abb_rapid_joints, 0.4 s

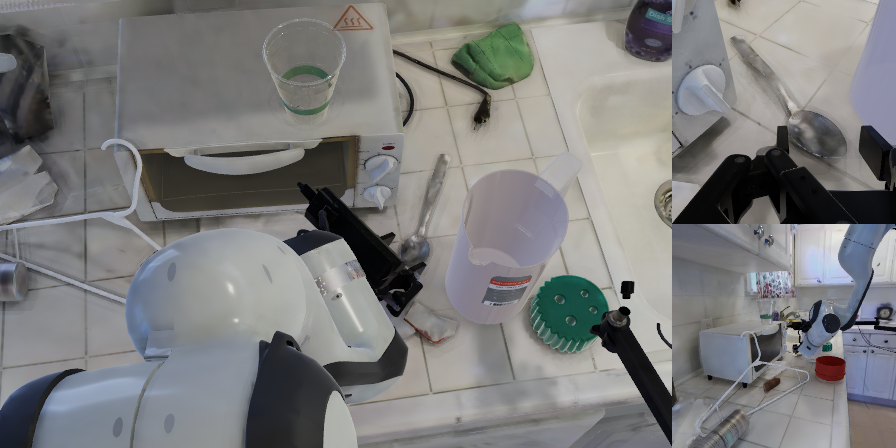R joints 11 35 -24 -121 -115 151 -20, 601 -218 45, 47 -68 -57, -82 -57 1, 56. Camera 129 -67 1076, 46 -6 -89, -12 -99 0
MoveAbsJ [11.1,35.0,-23.8,-120.8,-114.7,150.6,-20.3], vmax, fine, tool0;
g_MoveTo 56.0;

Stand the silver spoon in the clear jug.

MoveAbsJ [7.5,39.2,-22.8,-115.9,-120.4,153.8,-17.2], vmax, fine, tool0;
g_MoveTo 55.7;
